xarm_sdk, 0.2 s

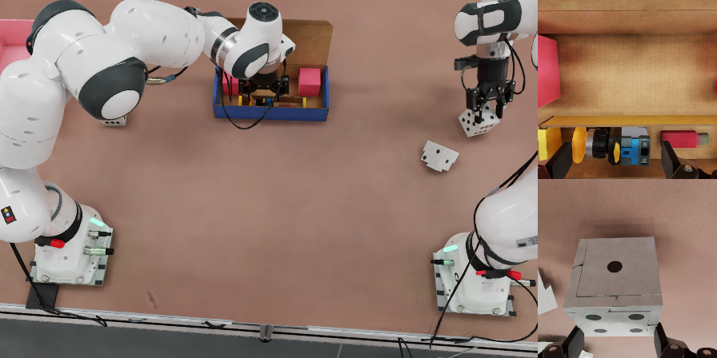R 396 -593 88, -65 -19 -74, 35 -93 -7, 67. L 437 53 48, 1 -1 -100, 4 -100 1, 82. Camera -302 3 1166, 39 1 -92, 7 -100 2
right.set_servo_cartesian([396.4, -593.2, 88.3, -174.3, 42.3, 24.6])
right.set_gripper_position(646)
left.set_servo_cartesian([437.3, 52.5, 47.8, 179.5, -0.3, 2.4])
left.set_gripper_position(785)

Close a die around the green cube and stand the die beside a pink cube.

right.set_servo_cartesian([402.3, -515.2, 144.1, -166.3, 27.7, 46.4])
right.set_gripper_position(262)
left.set_servo_cartesian([411.1, 79.3, 109.3, 180.0, 0.1, 1.3])
